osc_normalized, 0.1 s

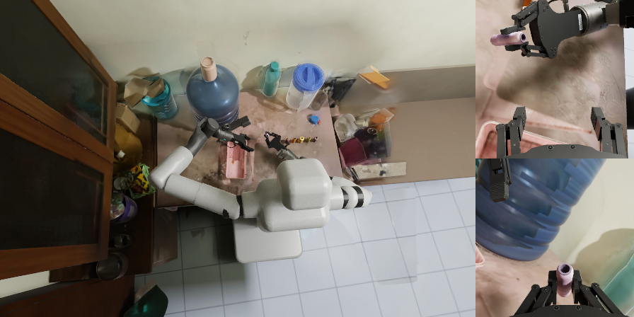R 408 9 139, 76 64 11, 49 -67 55, 15. L 341 111 189, -11 -75 -65, -93 -14 33, 71. Camera -104 215 1419, 29 -3 -96, -8 -100 0

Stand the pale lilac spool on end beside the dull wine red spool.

[0.005, -0.078, -0.063, 0.004, 0.058, -0.107, 1.00, 0.000, 0.000, 0.000, 0.000, 0.000, 0.000, -0.98]
